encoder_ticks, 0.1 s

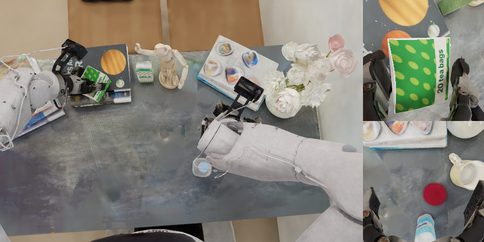R joints 50 -62 -60 -123 128 42 -47, 406 -250 219, 44 -33 -84, -59 -81 0, 119. L joints -19 -67 64 -64 -48 -27 -18, 560 184 135, 27 -49 -83, -53 -80 30, 80. Camera 252 -68 1183, 15 -2 -99, -8 -100 1
2620,1340,1364,644,3510,2521,1513,119,1830,1282,2779,1320,1504,1741,1841,80

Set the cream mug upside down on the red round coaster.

2617,1323,1315,590,3548,2437,1461,120,1852,1272,2768,1349,1458,1781,1833,72
